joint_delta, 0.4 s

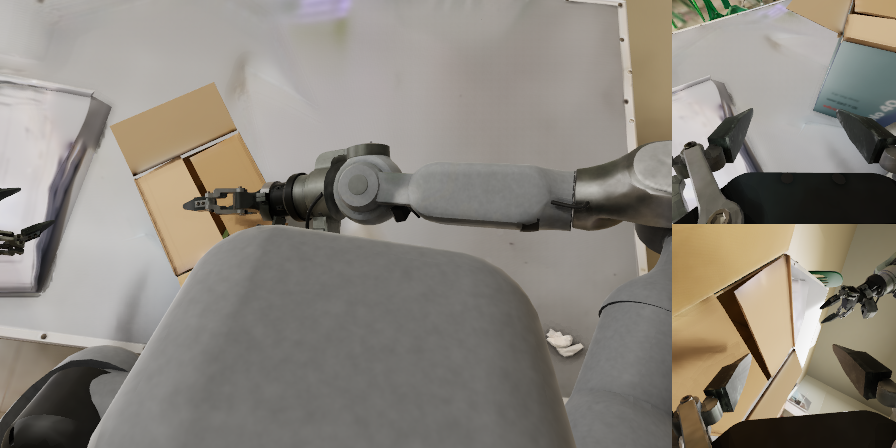R joints 21 69 -79 104 -35 8 -9, 327 267 295, -4 86 -50, -36 46 81, 88. L joints 103 -46 -86 -87 -24 9 74, 296 569 250, 70 -40 -60, -50 -86 -1, 88. Camera 29 2 1116, 35 6 -93, 18 -98 0

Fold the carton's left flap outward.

R499502496499500499500500
